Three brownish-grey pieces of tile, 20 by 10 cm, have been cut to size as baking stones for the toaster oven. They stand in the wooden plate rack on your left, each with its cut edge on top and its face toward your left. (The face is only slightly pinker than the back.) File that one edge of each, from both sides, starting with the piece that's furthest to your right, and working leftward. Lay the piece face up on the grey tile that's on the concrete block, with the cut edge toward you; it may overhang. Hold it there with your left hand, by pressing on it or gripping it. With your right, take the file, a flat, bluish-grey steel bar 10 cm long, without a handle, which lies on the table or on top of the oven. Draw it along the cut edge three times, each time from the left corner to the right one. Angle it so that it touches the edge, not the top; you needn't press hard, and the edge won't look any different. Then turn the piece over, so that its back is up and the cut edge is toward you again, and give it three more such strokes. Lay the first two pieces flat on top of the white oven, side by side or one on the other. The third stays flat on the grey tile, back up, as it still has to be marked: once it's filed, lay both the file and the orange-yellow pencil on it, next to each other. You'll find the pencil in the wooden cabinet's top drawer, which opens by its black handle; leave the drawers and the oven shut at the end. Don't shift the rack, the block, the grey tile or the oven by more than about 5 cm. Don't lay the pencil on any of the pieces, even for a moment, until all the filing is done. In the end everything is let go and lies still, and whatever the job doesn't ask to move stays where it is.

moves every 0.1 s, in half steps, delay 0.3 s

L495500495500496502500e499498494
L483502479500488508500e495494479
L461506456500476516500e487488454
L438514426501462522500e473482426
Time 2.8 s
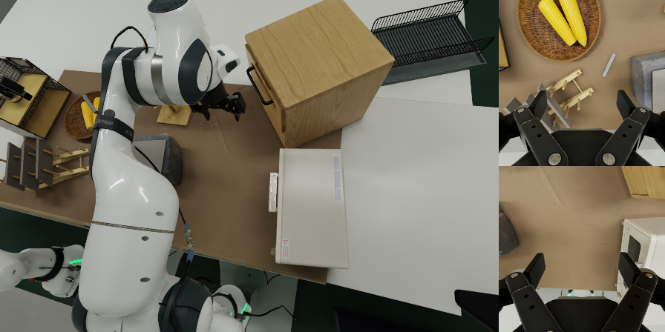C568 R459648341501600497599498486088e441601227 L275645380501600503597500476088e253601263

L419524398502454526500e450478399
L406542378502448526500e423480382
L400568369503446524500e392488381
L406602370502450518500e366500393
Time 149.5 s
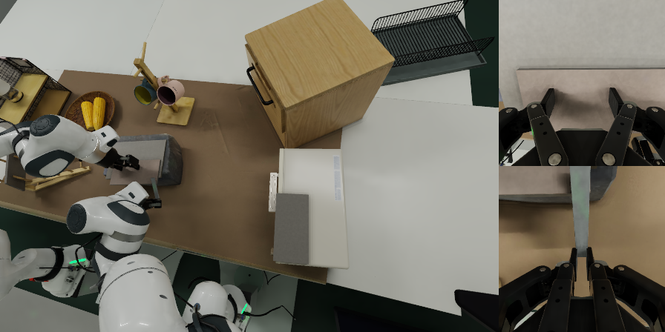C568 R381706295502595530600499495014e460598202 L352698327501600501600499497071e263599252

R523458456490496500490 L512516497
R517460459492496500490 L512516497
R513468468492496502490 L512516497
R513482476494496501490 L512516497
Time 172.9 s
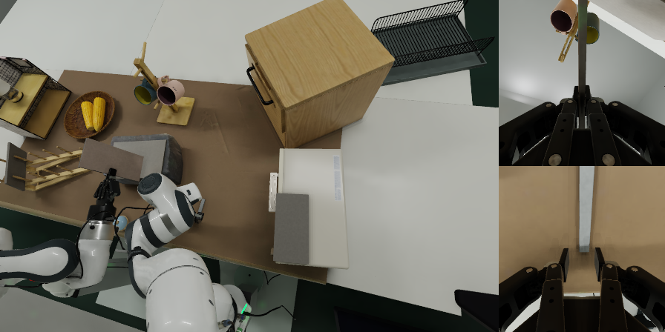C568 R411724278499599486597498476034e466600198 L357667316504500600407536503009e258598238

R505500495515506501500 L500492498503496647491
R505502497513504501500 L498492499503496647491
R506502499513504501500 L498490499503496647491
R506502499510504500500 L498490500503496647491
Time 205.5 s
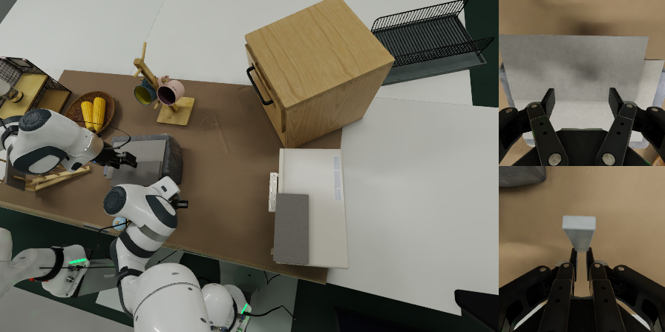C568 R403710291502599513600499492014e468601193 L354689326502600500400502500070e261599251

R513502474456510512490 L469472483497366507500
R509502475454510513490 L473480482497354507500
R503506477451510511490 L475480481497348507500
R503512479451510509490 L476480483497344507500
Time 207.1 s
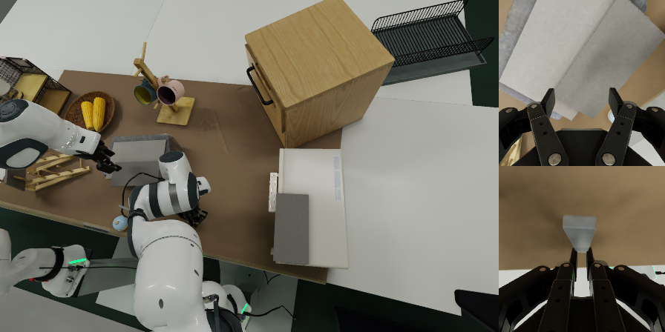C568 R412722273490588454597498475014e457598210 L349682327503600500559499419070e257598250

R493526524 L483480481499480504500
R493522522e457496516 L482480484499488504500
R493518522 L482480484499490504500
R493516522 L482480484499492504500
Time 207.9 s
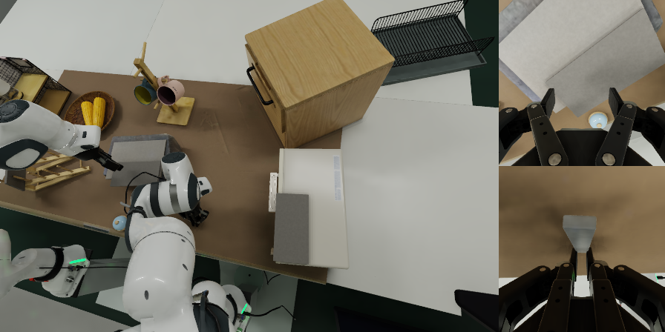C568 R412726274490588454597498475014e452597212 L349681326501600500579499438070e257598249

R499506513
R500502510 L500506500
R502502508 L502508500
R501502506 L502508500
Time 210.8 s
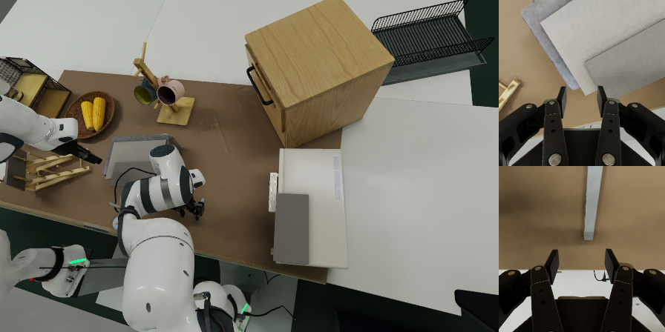C568 R409717281491592461598501480059e455598209 L330677330497600501586503449042e246597246

R477434526539476491500 L409486486495484505500
R470432532545474490500 L402486486495482505500
R469436534544474488500 L400486486495482505500
R469440536546474485500 L402486486495482505500
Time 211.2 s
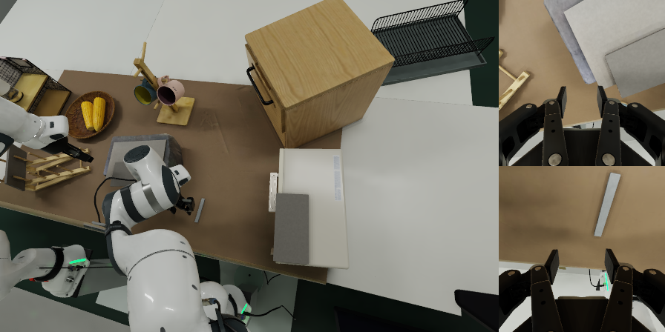C568 R404708284497596474600501492059e462599205 L320676332495600500589504455042e242598244

R471448533545472483500 L402486486497482503500
R470452532545472481500 L405486487497482503500
R469460526545472481500 L405486487497482503500
R469466524544472479500 L406486485497482505500
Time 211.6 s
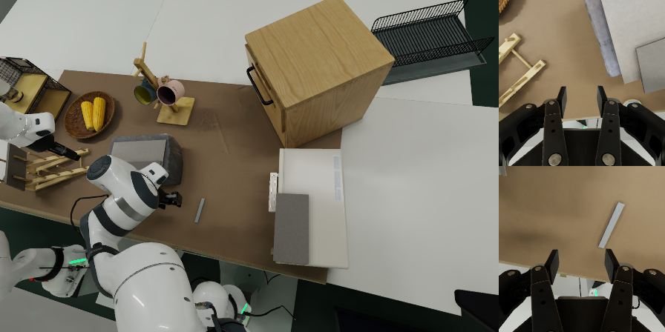C568 R397700289507600494599494509059e463599202 L307675333492600499592507462042e236598241

R468474520544472479500 L406486485497482505500
R467478518542474478500 L408486484497482505500
R467482516542474476500 L409488486497480503500
R465486516542474476500 L409488486497480503500
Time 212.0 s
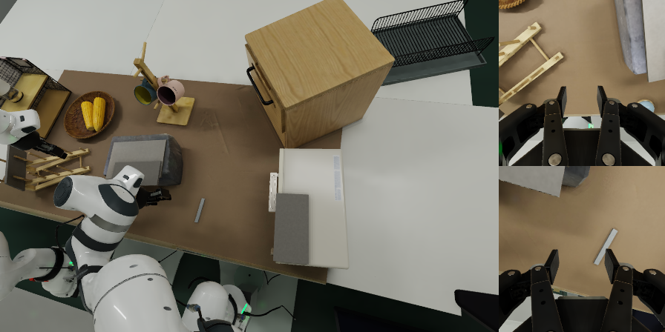C568 R391695294516597517595480524059e461598200 L294673335490600499595509470042e231599238

R463490517543474474500 L409488486497482503500
R460492515543474474500 L409488486497482505500
R458494514543474472500 L410488486497482505500
R458494512541474472500 L411488488497482505500
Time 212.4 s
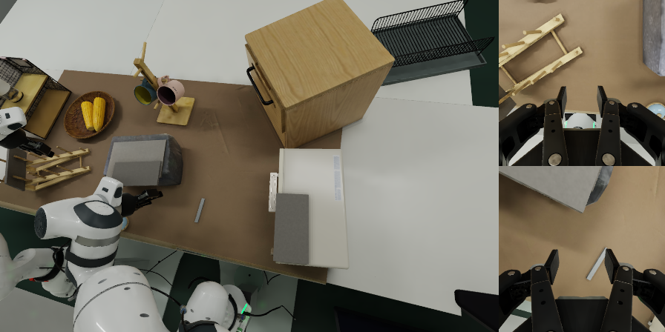C568 R385693296524589537586462534059e457597199 L281671336488599498597512479042e227600235

R456496512541474472500 L411488488497482503500
R455496510540476470500 L411488488497482503500
R457496510540478468500 L413488487497482503500
R459494510541480466500 L413486487497482505500
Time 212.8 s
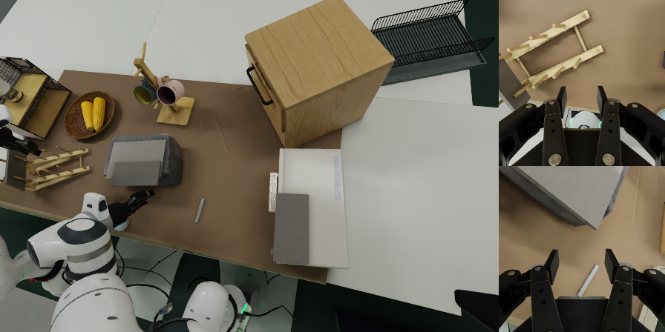C568 R378694297530576557573443538059e449596200 L268670338485599498598515487042e225601233

R460490511541484464500 L413484489497482505500
R458486512542486461500 L416484491497482505500
R452482515542486461500 L416482491497482505500
R446480517542486461500 L414480493499482502500
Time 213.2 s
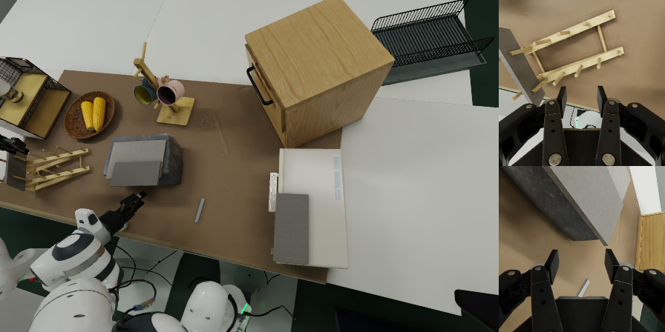C568 R371697297533560573555425537059e439595201 L255669339483598497598517495042e223602230

R444480517542488461500 L414478493499482502500
R442480517542490461500 L414478493499480502500
R442482517542490461500 L416486493499480504500
R441482518542492461500 L419494494497480505500
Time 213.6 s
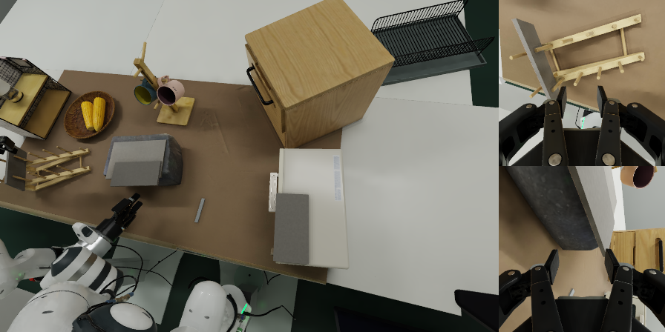C568 R365699297537540584534410528059e425596204 L243668340480598496598520503042e221603228

R450482532539494466500 L422506493497478507500
R459482546536494471500 L424514493499478506500
R479478558529496483500 L443530493499480506500
R494474561521498493500 L459542493499482504500
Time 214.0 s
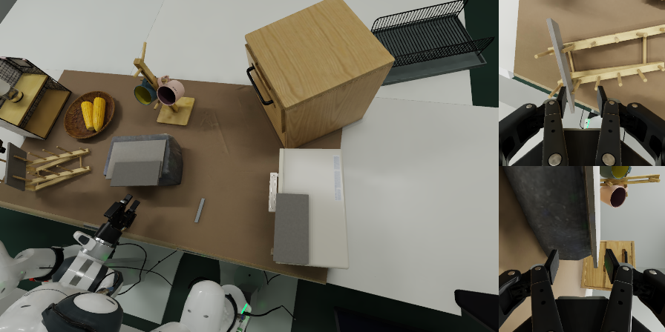C568 R358700298538517591510402514059e409601206 L230668341478597495597523512042e221603227

R503468559515500503500 L476548495500486502500
R508462552512500506500 L487546497500488502500
R506464542508498508500 L491540496502490501500
R504468534506498509500 L493534496502492501500
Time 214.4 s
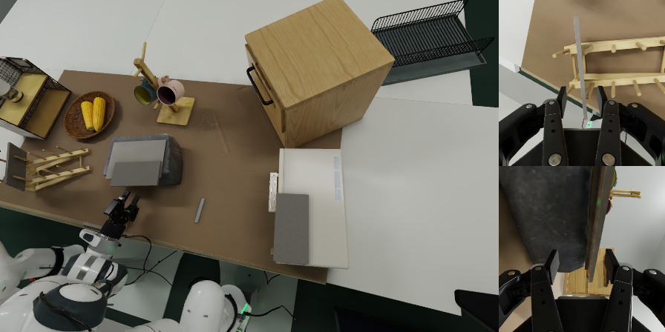C568 R356702305538503593497400504059e398606209 L221671340475597493594526521042e220603227

R503472530506496509500 L493528496502492501500
R500476529504496509500 L493526496502494500500
R500478529504496509500 L493524497502494500500
R500478529504496509500 L491524498502494500500
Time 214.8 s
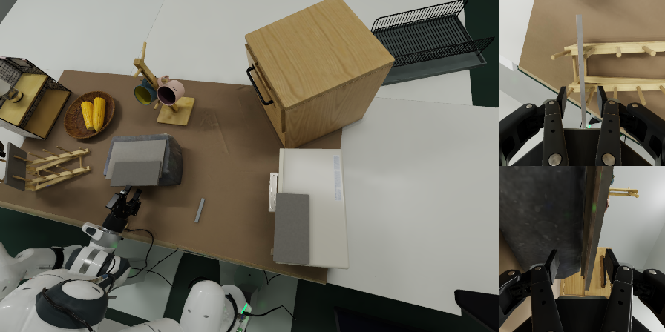C568 R358700309539500592496400502059e397607210 L220677340474596492593527525042e221603227

R500480527504496509500 L493520497502494500500
R497480523504496509500 L495514497
R496480519502496510500 L496510499
R493480516502496510500 L496506499
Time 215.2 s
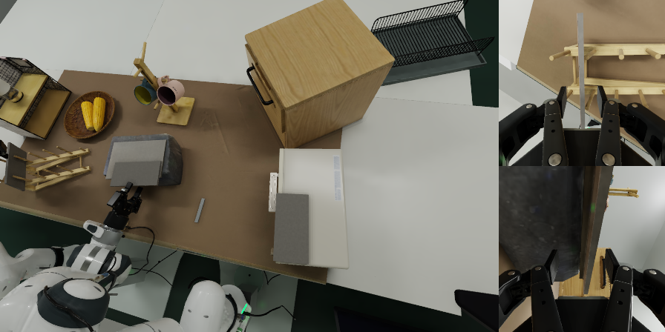C568 R359700311539500592496400502059e397607211 L219680340473596492592528527042e221603227

R493480514502496510500 L496506499
R495480513504496509500 L498504499
R495478513504496509500
R496482511502498510500
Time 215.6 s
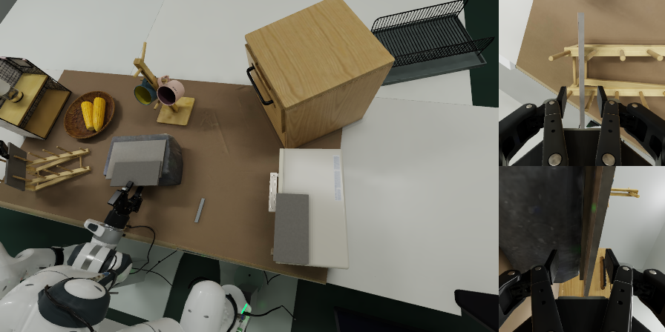C568 R359700312539500592496400502059e398607211 L219681339473596492592528528042e221603227

R499486506502498508500
R500488500
R499492496
R501498494
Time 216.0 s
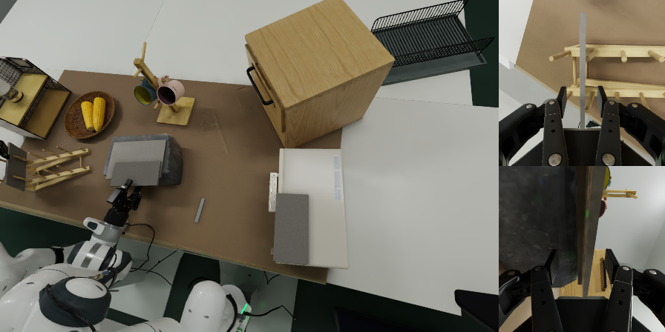C568 R358698314538499593498400500059e398606212 L218681339474596492592528529042e221603227

R503502493
R505504495
R507504496
R506502499
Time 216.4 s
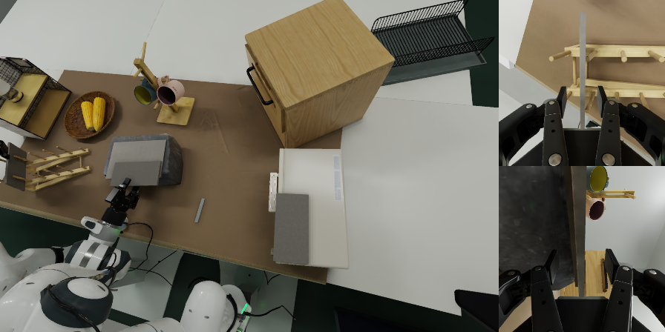C568 R358697315537500593501400500059e399606212 L218681339474596492592528529042e221603227

hold
hold
hold
hold
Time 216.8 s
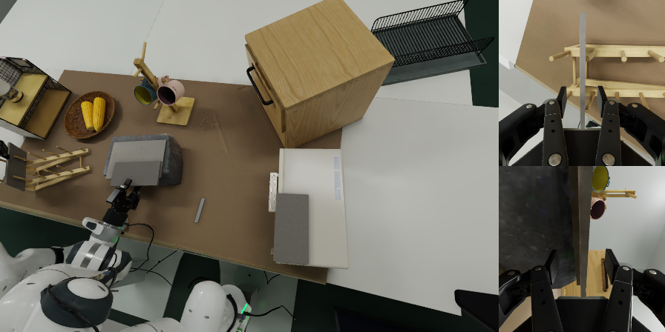C568 R358698314537500593500400500059e399606212 L218681339474596492592527529042e221603227

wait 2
R500500500500500500460
R500498500500500500460
R500498500500500500460
R500498500500500500460
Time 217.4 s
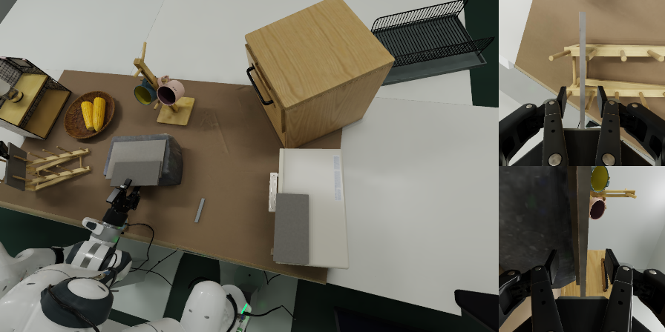C568 R358697314537500593500400500058e400606211 L218681339474596492592527529042e220603226

R500498500500500500475
R500498500500500500482
R511472495500504500492
R523444493500510500492
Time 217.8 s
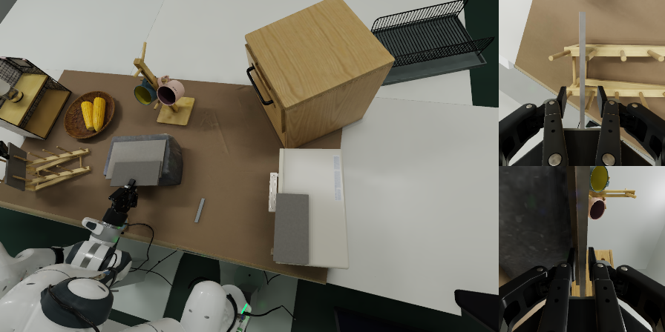C568 R358697314537500593500400500014e400605211 L219681339474596492592527529042e220603226

R532420488500512498492
R559418480500522498491
R582428471500530498492
R596440463499536496492
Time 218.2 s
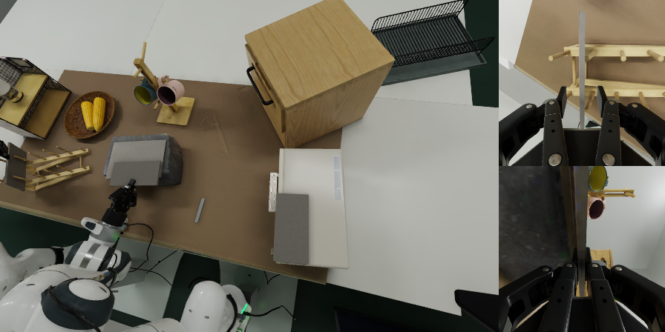C568 R359695314537500593501400500009e402604211 L219681339474596493592527529042e220603226

R575458468499528496491
R574462466499530494491
R578462465499532494491
R587456461499536494491
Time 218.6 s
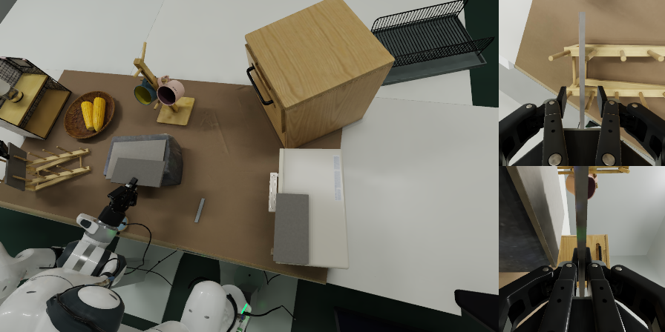C568 R369686311548501588502400500009e409601209 L219681339474596493592527529042e220603226

R568462468499528496491
R572460467499528496491
R578458463499532496492
R589456459497536495491
